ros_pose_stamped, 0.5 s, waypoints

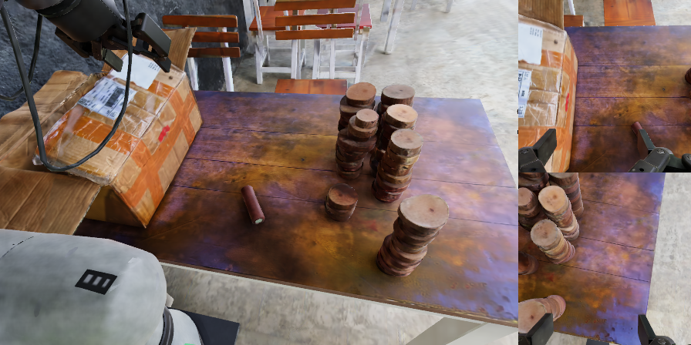R 313 -263 324, 29 0 -96, 19 -98 6, 88. L 350 339 385, 47 -1 -88, 0 -100 2, 88. Camera -38 25 617, 61 23 -76, 22 -97 -11
right_pose: {position: {x: 0.3129, y: -0.2627, z: 0.3238}, orientation: {x: 0.984, y: 0.100, z: 0.144, w: 0.013}}
right_gripper: {position: 0.0878}
left_pose: {position: {x: 0.3500, y: 0.3394, z: 0.3853}, orientation: {x: 0.971, y: 0.004, z: 0.241, w: 0.008}}
left_gripper: {position: 0.0878}

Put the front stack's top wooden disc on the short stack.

right_pose: {position: {x: 0.2904, y: -0.2213, z: 0.3071}, orientation: {x: 0.984, y: 0.144, z: 0.105, w: 0.000}}
